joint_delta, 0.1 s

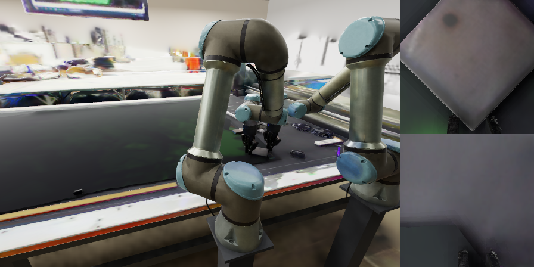R joints 93 -75 124 -141 -88 -88, 457 -134 19, 0 4 -100, -100 -3 0, 17. L joints 43 -69 116 -140 -92 -139, 451 7 21, 0 -5 -100, -100 -4 0, 24. Camera -398 555 553, 88 -27 -40, -29 -96 0

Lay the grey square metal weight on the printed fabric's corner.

R495500500504507490520 L501500501497499502513
